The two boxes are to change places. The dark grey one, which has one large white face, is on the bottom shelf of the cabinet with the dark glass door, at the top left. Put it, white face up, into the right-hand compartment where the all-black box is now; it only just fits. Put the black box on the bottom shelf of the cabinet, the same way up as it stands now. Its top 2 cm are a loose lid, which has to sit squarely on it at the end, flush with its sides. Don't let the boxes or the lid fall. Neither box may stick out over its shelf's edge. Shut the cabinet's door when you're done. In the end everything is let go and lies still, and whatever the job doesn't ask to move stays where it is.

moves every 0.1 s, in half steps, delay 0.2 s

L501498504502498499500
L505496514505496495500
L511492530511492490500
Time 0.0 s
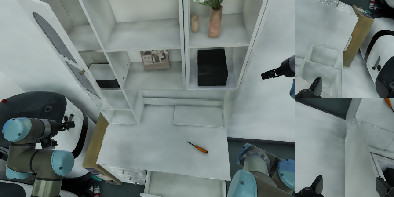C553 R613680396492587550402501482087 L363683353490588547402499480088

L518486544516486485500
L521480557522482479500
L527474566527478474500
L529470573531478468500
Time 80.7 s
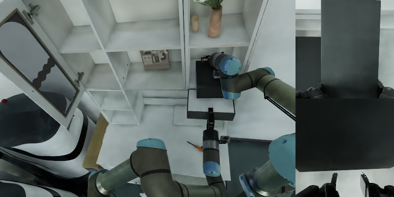C553 R555688453493555583400491497040 L546725384517499599501600501073

R501516504494500500500
R501514504494500500500
R499514504493500502500
R501514502492500500500
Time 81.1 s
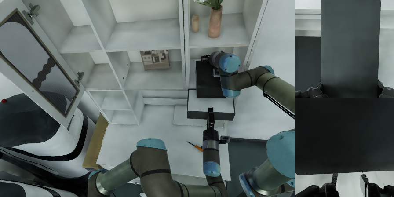C553 R555691455493558581401490498040 L546725384517499599501600501073

R500510494
R498504483
R496498474500502500500
R497498472
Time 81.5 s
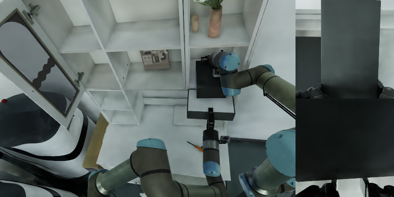C553 R555692454493561579401490498040 L546725384517499599501600501073

R497498472
R497500472500502500500
R497500472
R496500474
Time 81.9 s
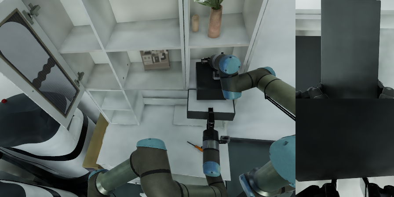C553 R555692449493560579401490499040 L546725384517499599501600501073

R496500474500502500500
R497498472
R497498472
R496498474500502500500
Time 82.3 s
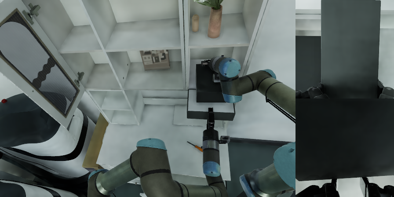C553 R554692444495560580401490501040 L546725384517499599501600501073

R498500483
R498502485
R498502485
R496500483
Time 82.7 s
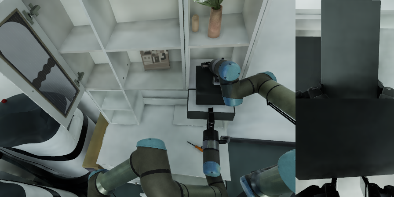C553 R554691441495560580401490502040 L546725384517499599501600501073

R499500487498502500500
R501492496
R501484504
R498470501
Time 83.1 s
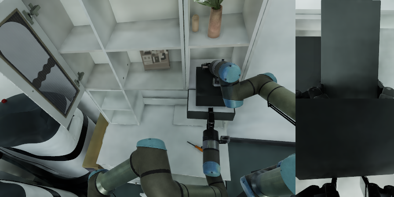C553 R554691438496560580401490503040 L546725384517499599501600501073

R497462495
R498472493
R501488496
hold
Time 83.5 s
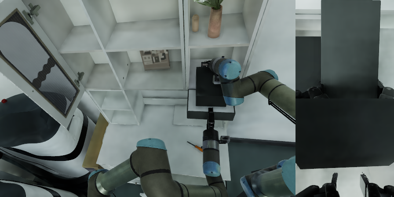C553 R554686438496561579401490503040 L546725384517499599501600501073

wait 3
R503494495499500504500
R513482481496504509500
R527466457491508518500
R540452432485514527500
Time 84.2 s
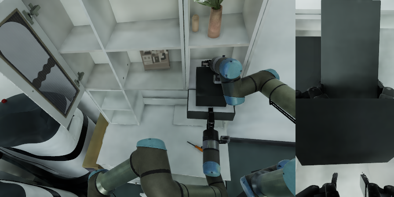C553 R555684437495561579401488503040 L546725384517499599501600501073

R546440408483516535500
R545440387480520538500
R540442374480522540500
R534450366480524540500
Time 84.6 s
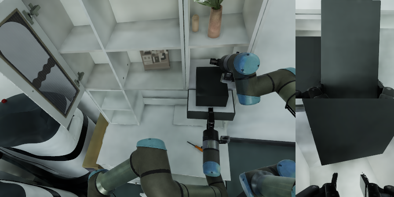C553 R562675421490568573406469515040 L546725384517499599501600501073

R525458368480522538500
R514470380483520533500
R505478404485516525500
R501488438492510516500
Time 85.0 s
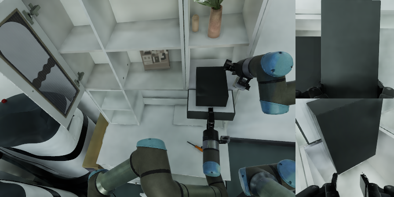C553 R567667397482573565419451533040 L546725384517499599501600501073

R500494473496504507500
R500498494
hold
hold
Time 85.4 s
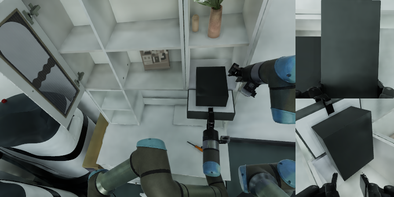C553 R567666389480574564425447538040 L546725384517499599501600501073

hold
R505508503498502500500
R520526509490504500500
R544556515480510499500
R567584519467514502500
R587604516458518504500
R601620507448522510500
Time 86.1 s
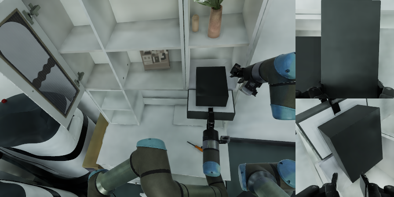C553 R574674391483581556427452548040 L546725384517499599501600501073

R610628490442526516500
R612626474440530524500
R608616457440532534500
R597602444441536545500
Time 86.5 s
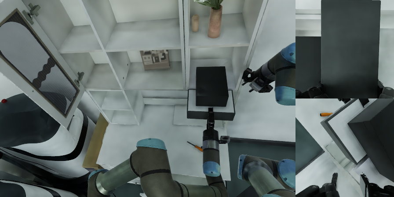C553 R594697390481594527440467573040 L546725384517499599501600501073

R582582436447540555500
R564560434454542561500
R550536438463544567500
R542512449470548569500
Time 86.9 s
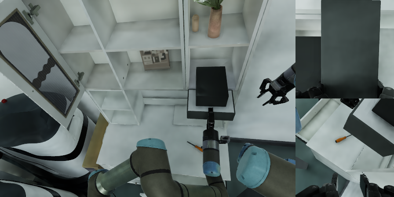C553 R610713379454589502470482594040 L546725384517499599501600501073

R536490462479550569500
R535472474487548567500
R535460484494546565500
R537454491498544557500
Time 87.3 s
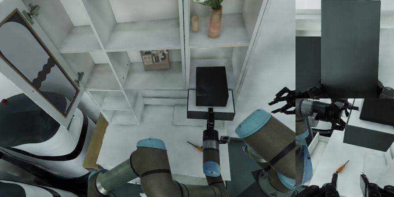C553 R617713371421561509506492600040 L546725384517499599501600501073

R538454495502540548500
R537460499505534538500
R531468501505526528500
R520480501502516517500
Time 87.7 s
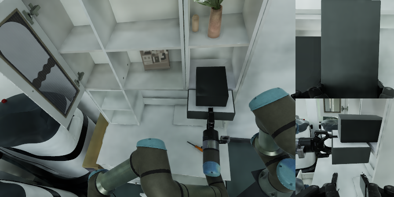C553 R624704370411533532533498594040 L546725384517499599501600501073

R508490500500508506500
hold
hold
hold
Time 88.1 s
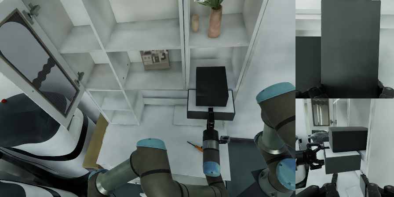C553 R626702370411526538540500592040 L546725384517499599501600501073

hold
L500496500509498498490
L502494499519498497490
L502498499517498498490
L502502499508500500490
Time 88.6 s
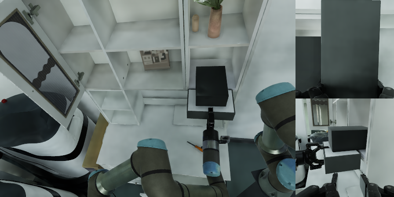C553 R626702370411526538540500592040 L546724384516493598502600507073

hold
hold
hold
hold
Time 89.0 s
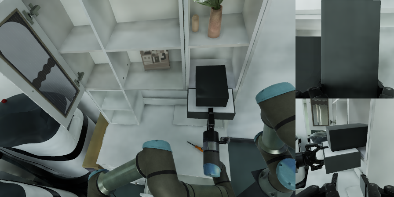C553 R626702370411526539540500592040 L546724384516490598503599510072

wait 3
L499498489
L497498481
L494496474
L496496476
L495496478
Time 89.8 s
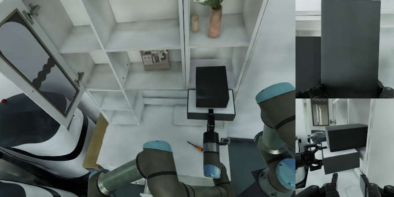C553 R626702370411526539540500592040 L545724381516490598502599510072

L497496479
L497496481
L496496483
L496496484
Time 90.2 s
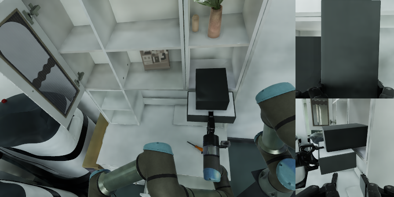C553 R626702370411526539540500592040 L545724378516490598502599510072

L495496486
L497496489
L499496489
L499496489
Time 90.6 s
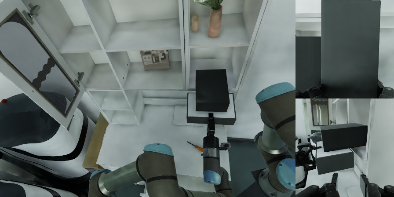C553 R626702370411526539540500592040 L544723376516490598502599510072

L499498489
L496498491
L498498491
L498496491
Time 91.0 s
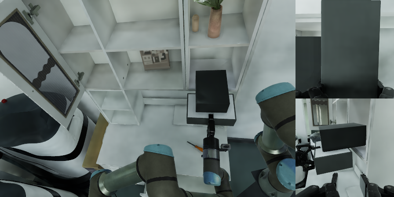C553 R626702370411526539540500592040 L544723374516490598502599510072

L498496491
L498496491
L498498493
L500498494
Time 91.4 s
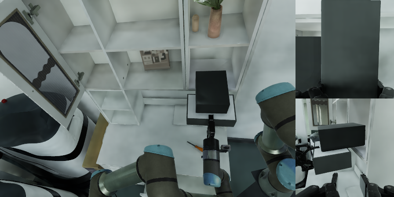C553 R626702370411526539540500592040 L544723373516490598502599510072

L498498493
L498498491
L498496491
L500496494
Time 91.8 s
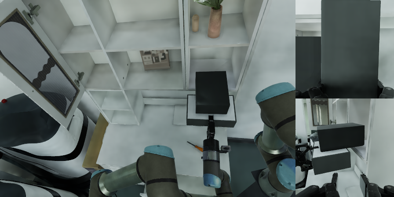C553 R626702370411526539540500592040 L543723372516490598502599510072

L500496494
L498498493
L499498496
hold
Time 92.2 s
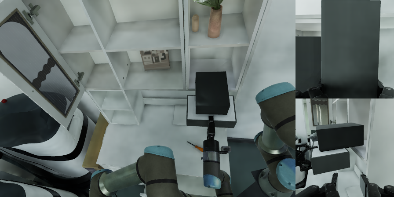C553 R626702370411526539540500592040 L543723371516490598502599510072

hold
hold
L495496486
L489496477500502500490
L487496468
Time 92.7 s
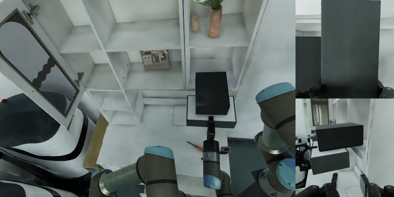C553 R626702370411526539540500592040 L543722370516490598502599510072

L487496470500504500490
L491496477
L486496482
L482494483502502500490
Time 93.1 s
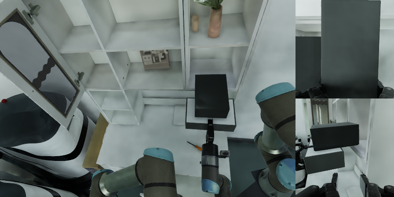C553 R626702370411526539540500592040 L541722365518490598503599510072

L477492478
L477492478502504500490
L484494484
L479494493
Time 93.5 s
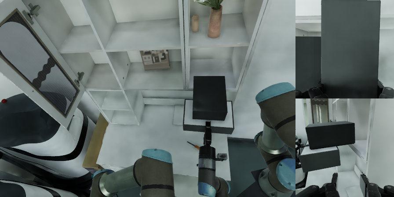C553 R626702370411526539540500592040 L537720362519489598503599511072

L478492499
L471490501
L470492503
L470492503
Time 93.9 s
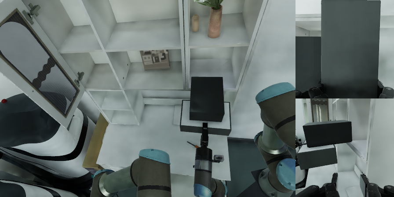C553 R626702370411526539540500592040 L533719361520489597502599511072

L470492505
L470490505
L469490507
L469490507
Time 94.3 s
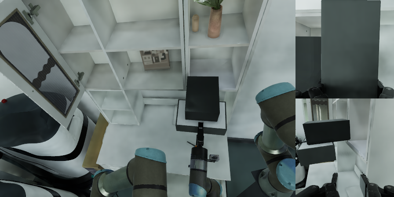C553 R626702370411526539540500592040 L528718361520489597502599511072

L469492507
L469492507
L469492507
L467492506
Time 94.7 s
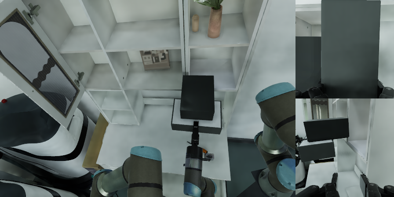C553 R626702370411526539540500592040 L522716362520489597502599511072

L467492506
L469492507
L469490507
L470490505
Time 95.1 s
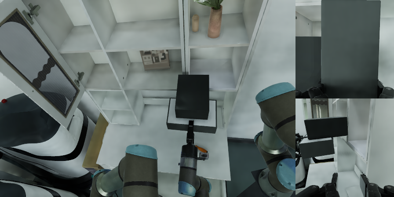C553 R626702370411526539540500592040 L516715363520489597503599511072

L467490506
L469492507
L469492507
L470492505
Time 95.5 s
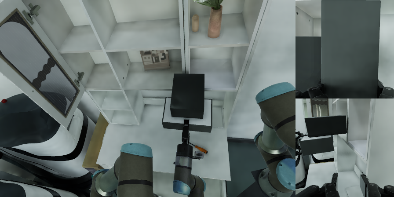C553 R626702370411526539540500592040 L511713364520489597503599511072

L469492507
L467492506
L467492506
L470492505
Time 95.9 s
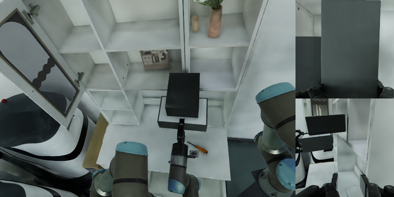C553 R626702370411526539540500592040 L505711365520489597503599511072

L471492507
L469492507
L467490506
L468490504
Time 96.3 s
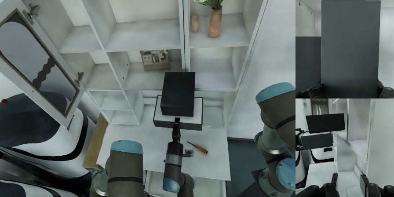C553 R626702370411526539540500592040 L500710366520489597503599511072

L470492505
L469492507
L469492507
L469492507
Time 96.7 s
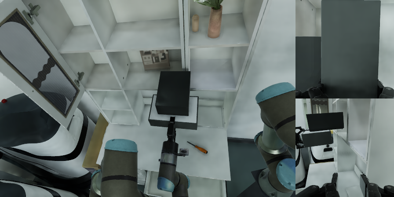C553 R626702370411526539540500592040 L494708367520489597503599511072

L469492507
L469492507
L469492507
L470492505
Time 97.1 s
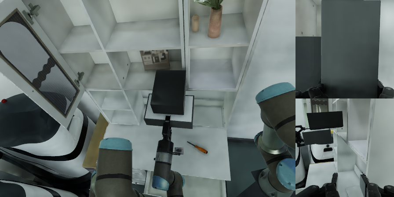C553 R626702370411526539540500592040 L489706368520489597503599511072

L467492506
L467492506
L469492507
L472492505
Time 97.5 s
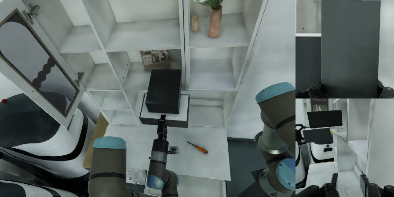C553 R626702370411526539540500592040 L483705369520489597503599511072

L470492505
L467492506
L467492506
L470492505
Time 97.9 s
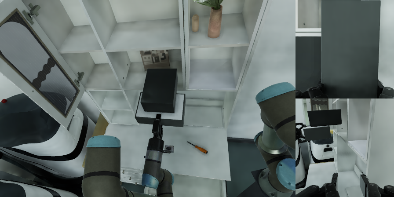C553 R626702370411526539540500592040 L478703370520488597503599511072

L470492505
L469492507
L469494507
L469494507
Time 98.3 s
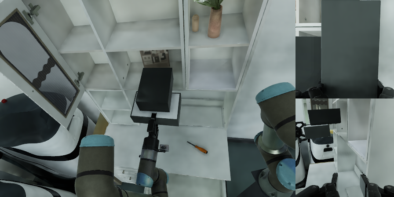C553 R626702370411526539540500592040 L472702371520488597503599511072

L470494505
L467494506
L468494504
L467494506
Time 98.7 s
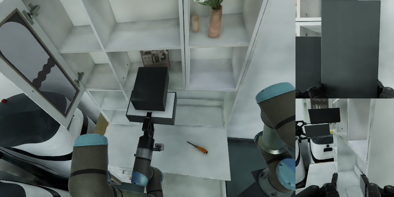C553 R626702370411526539540500592040 L467701372520488597503599511072

L467494506
L469496507
L469496507
L470496505
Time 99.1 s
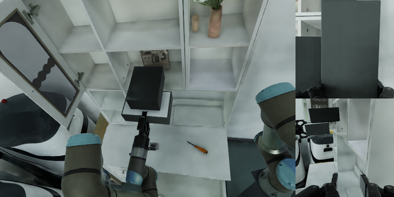C553 R626702370411526539540500592040 L461699373520488597503599511072

L466496506
L468496504
L467496506
L470496505
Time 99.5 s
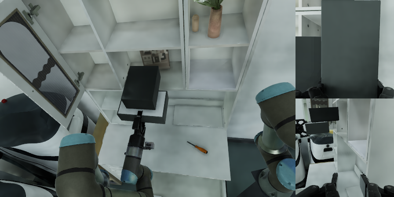C553 R626702370411526539540500592040 L455699374520488597503599511072

L467498506
L467498506
L466498506
L468498504
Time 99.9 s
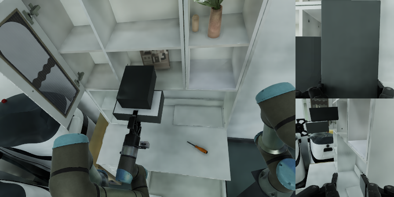C553 R626702370411526539540500592040 L449698375520488597503599511072

L470498505
L469498507
L467498506
L466500506
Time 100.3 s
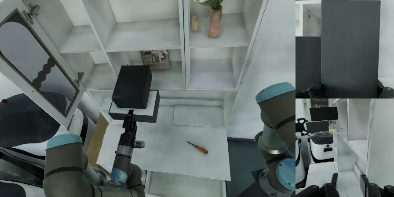C553 R626702370411526539540500592040 L444697376520488597503599511072

L468500504
L467500506
L468500504
L466500506
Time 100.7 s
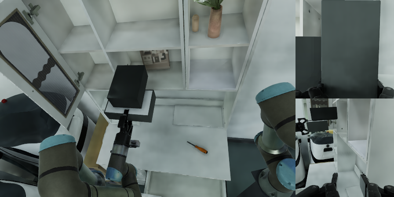C553 R626702370411526539540500592040 L438697377520488597503599511072

L468500504
L467500506
L468502504500498500490
L467502506
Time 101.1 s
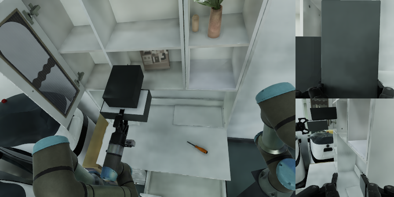C553 R626702370411526539540500592040 L432697378520488597503599511072

L468502504
L466502506
L468504504
L467504506
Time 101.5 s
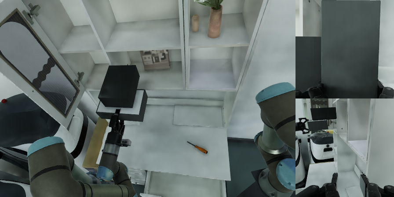C553 R626702370411526539540500592040 L427697379519488597503599511072

L470506505
L467506506
L468506504
L468506504
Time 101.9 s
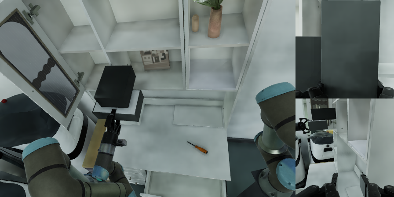C553 R626702370411526539540500592040 L421698380519488597503599511072

L470508505
L470508505
L468508504
L466508504500498500490
